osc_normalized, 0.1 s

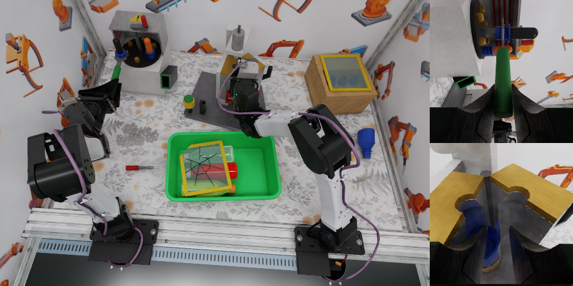R 519 -34 140, 100 0 -5, 0 -100 -2, 29. L 414 374 200, 100 0 4, -4 0 100, 20. Camera -131 35 850, 47 1 -88, 5 -100 1

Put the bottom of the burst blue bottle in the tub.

[-0.001, 0.002, -0.001, 0.000, 0.000, 0.000, 0.36, 0.000, 0.000, 0.000, 0.000, 0.000, 0.000, 0.92]
